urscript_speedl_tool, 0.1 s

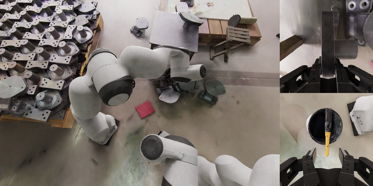R 107 682 -105, 23 95 -21, 70 -31 -65, 47. L 189 786 411, -41 85 33, 3 38 -93, 19. Camera 960, 0 94 34, 100 0 0

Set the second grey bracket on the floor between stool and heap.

speedl(in_tool([0.000, 0.000, 0.000, 0.00, 0.00, 0.00]), a=5) # right
rq_move(115) # right
speedl(in_tool([-0.003, -0.005, 0.001, 0.00, 0.00, 0.00]), a=5) # left
rq_move(255) # left
